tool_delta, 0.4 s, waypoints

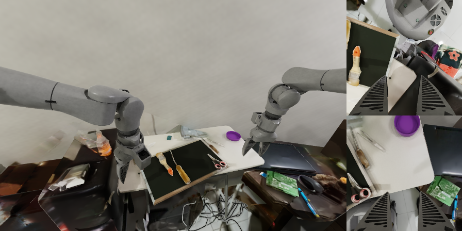R 408 521 528, 0 99 11, 100 1 -2, 76. L -166 496 388, -12 99 12, -69 0 -72, 83. Base. Camera 616, 0 49 87, 100 -1 0

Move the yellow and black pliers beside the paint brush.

R507531500498500515502 L445448508505492520499 B500500500
